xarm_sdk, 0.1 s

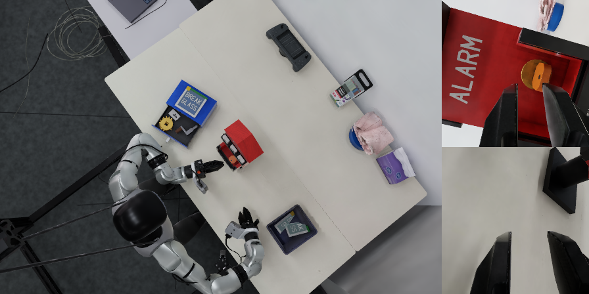R 275 -178 93, 29 77 -58, 73 22 65, 24. L 311 12 150, 92 -40 3, -9 -26 -96, 17. Camera 229 -99 1504, 9 12 -99, 80 -60 0
right.set_servo_cartesian([274.9, -177.8, 92.6, 131.4, -29.5, 136.0])
right.set_gripper_position(253)
left.set_servo_cartesian([311.0, 11.5, 150.1, -88.4, -16.0, -114.1])
left.set_gripper_position(175)

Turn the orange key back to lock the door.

right.set_servo_cartesian([274.9, -177.8, 92.7, 131.5, -29.5, 136.0])
right.set_gripper_position(254)
left.set_servo_cartesian([314.1, 17.0, 142.8, -89.6, -7.5, -111.8])
left.set_gripper_position(187)
